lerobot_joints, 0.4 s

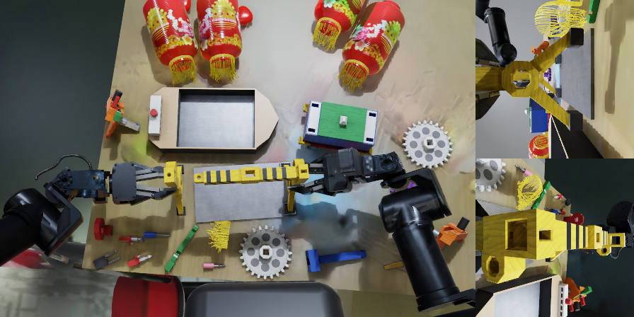R joints -4 -24 16 -78 0 -11 78, 361 -108 113, -6 91 -42, 100 6 0, 26. L joints -39 57 -93 -73 -128 43 46, 350 167 144, 6 -96 -26, 100 6 1, 26. Camera 155 20 1162, 24 0 -97, 0 -100 0
{"right_j1.pos": -4.1, "right_j2.pos": -23.7, "right_j3.pos": 15.8, "right_j4.pos": -78.3, "right_j5.pos": 0.3, "right_j6.pos": -11.1, "right_j7.pos": 78.1, "right_grip.pos": 24, "left_j1.pos": -39.2, "left_j2.pos": 56.7, "left_j3.pos": -92.8, "left_j4.pos": -72.7, "left_j5.pos": -128.2, "left_j6.pos": 43.0, "left_j7.pos": 45.7, "left_grip.pos": 24}

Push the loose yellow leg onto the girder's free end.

{"right_j1.pos": -4.1, "right_j2.pos": -23.7, "right_j3.pos": 15.8, "right_j4.pos": -78.3, "right_j5.pos": 0.3, "right_j6.pos": -11.1, "right_j7.pos": 78.1, "right_grip.pos": 0, "left_j1.pos": -37.8, "left_j2.pos": 53.5, "left_j3.pos": -92.9, "left_j4.pos": -68.6, "left_j5.pos": -128.3, "left_j6.pos": 44.5, "left_j7.pos": 46.0, "left_grip.pos": 0}
